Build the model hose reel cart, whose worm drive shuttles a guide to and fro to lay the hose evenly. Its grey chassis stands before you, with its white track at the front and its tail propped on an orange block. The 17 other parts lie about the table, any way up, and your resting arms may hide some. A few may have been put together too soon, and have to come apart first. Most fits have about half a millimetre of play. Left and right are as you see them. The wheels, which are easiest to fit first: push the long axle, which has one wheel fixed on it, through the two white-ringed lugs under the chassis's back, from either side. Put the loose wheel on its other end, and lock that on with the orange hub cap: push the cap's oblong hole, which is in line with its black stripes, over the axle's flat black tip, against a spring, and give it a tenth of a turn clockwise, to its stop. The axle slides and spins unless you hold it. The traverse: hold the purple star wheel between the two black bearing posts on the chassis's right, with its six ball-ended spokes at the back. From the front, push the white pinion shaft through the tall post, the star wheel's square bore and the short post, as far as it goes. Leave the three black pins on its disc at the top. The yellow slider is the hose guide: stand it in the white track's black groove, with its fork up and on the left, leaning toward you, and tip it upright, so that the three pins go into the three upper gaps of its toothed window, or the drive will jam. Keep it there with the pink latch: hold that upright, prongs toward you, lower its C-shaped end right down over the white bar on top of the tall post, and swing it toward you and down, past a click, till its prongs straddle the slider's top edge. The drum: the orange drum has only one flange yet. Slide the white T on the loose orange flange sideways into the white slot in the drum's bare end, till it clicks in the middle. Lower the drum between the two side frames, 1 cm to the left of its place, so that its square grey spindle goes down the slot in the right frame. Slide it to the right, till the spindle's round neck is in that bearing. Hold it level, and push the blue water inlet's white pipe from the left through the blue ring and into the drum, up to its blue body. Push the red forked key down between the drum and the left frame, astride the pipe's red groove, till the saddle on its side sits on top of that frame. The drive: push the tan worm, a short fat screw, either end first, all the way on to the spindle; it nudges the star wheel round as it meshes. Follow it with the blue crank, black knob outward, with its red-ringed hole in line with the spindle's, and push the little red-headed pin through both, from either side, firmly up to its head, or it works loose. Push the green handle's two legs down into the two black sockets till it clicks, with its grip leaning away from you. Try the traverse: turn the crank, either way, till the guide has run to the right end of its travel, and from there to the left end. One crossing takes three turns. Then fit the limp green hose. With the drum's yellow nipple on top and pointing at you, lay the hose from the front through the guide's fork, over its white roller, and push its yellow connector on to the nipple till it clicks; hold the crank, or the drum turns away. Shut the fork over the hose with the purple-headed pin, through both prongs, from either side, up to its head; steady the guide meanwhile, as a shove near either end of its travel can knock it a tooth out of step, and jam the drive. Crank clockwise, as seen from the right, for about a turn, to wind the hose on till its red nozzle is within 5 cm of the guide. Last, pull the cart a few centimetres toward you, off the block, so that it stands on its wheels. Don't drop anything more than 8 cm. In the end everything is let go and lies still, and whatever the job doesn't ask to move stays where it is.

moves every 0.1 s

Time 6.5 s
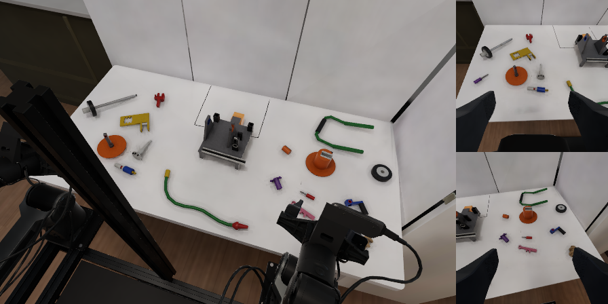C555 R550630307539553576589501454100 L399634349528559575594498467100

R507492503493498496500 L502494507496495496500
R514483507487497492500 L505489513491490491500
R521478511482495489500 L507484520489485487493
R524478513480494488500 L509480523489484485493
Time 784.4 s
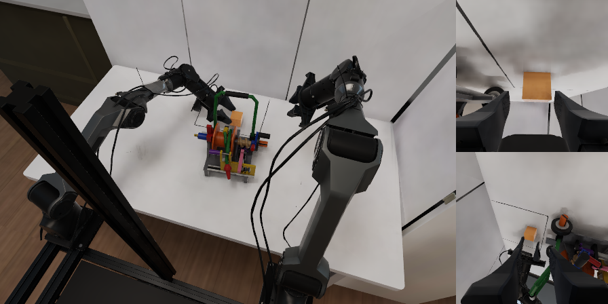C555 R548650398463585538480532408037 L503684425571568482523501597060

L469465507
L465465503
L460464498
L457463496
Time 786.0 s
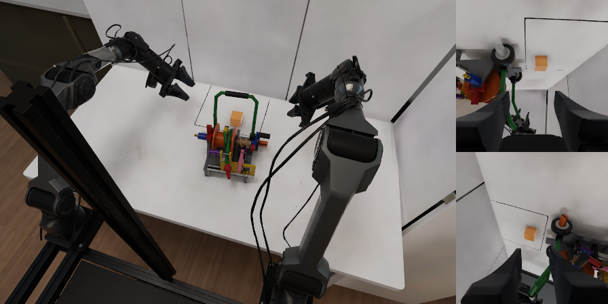C555 R548650398463585538480532408037 L469657426572567485521499598060

L501499498
L501499498
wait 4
R490503490
R479507479
R476507477
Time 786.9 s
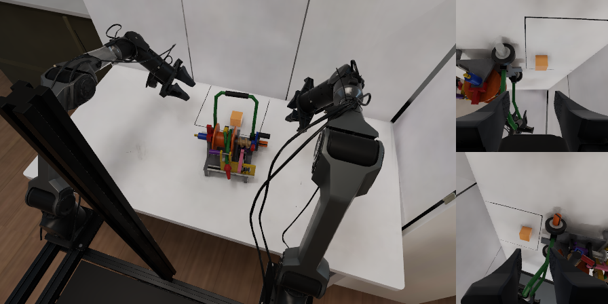C555 R545652394462585536478530407037 L470656425572567485522499598060

R472505477
R473504478502499499500
R475504479
R483502487
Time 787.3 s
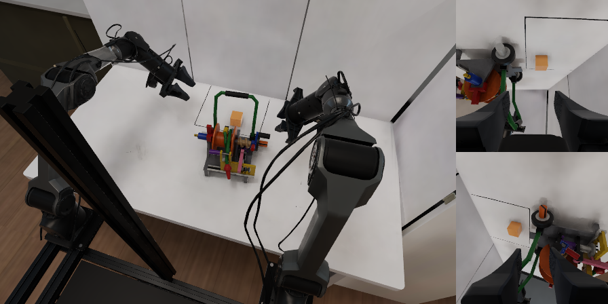C555 R538654387462585536479530407037 L470656425572567485522499598060

R486502489
R487502490
R487502489
R488501490
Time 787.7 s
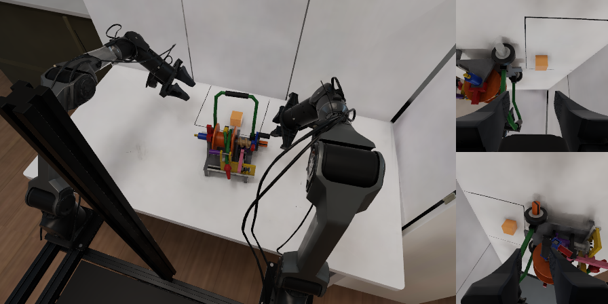C555 R534655383463585537478530407037 L470656425572567485522499598060

R490500492
R491500493
R491501494
R491501494
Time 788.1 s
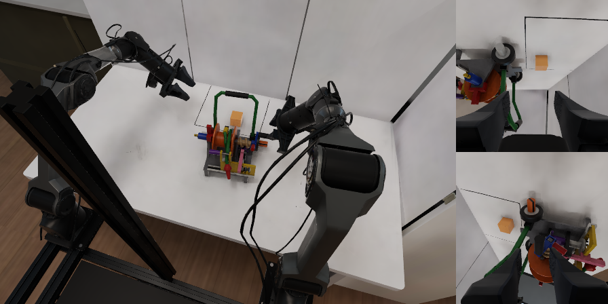C555 R531656380463585537479531407037 L470656425572567485522499598060

R491501494
R494500496
R496499498
R497499499
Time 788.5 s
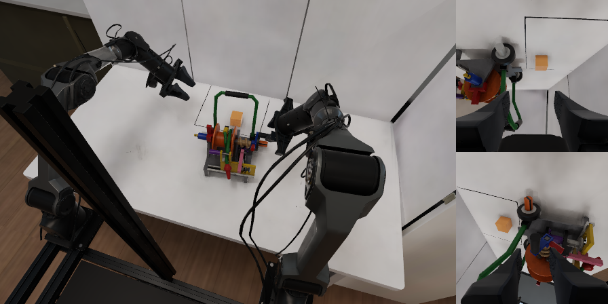C555 R530656379463585537479531407037 L470656425572567485522499598060

R497499499
R497499499
R498499499
hold
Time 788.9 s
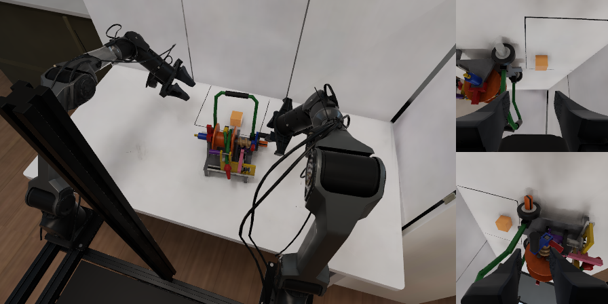C555 R530656379463585537479532407037 L470656425572567485522499598060

hold
hold
hold
R497505503
R495510505
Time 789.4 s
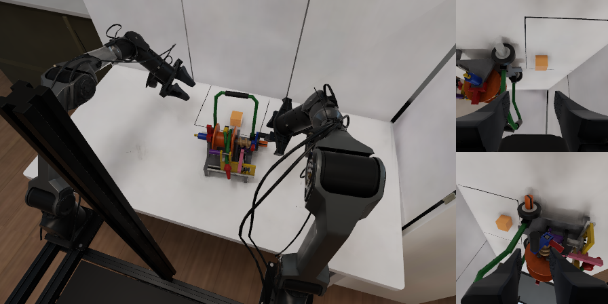C555 R529656379463585538480533408037 L470656425572567485522499598060

R495512506
R497512504
R497512503
R497511503
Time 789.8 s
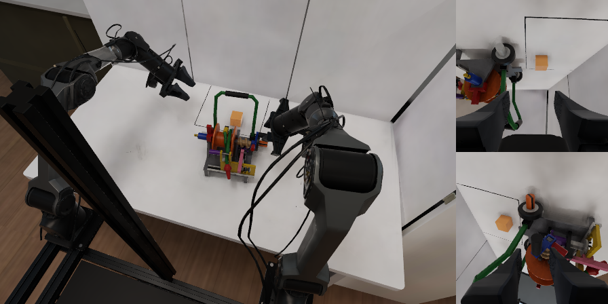C555 R528658381463584539480533408037 L470656425572567485522499598060

R497512504
R497512504
R497512504
R497510503
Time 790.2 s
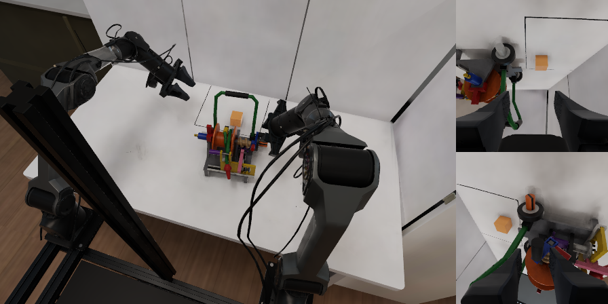C555 R527661382463585538480533408037 L470656425572567485522499598060

R498507501
R500505500
R500505500499500500462
R500505500499500500462
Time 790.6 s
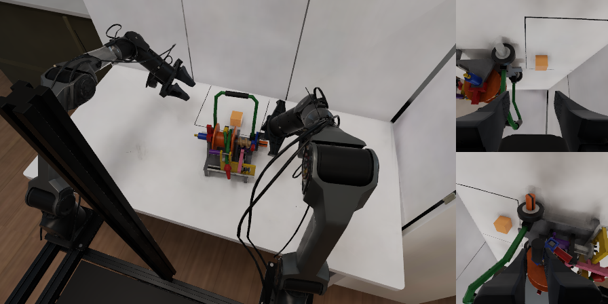C555 R526661382463584539480533408023 L470656425572567485522499598060

R500505500499500500477
R500504499499500500485
R501503499499500500485
R500503499499500500486
R500502499
R500502499
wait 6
R501502502
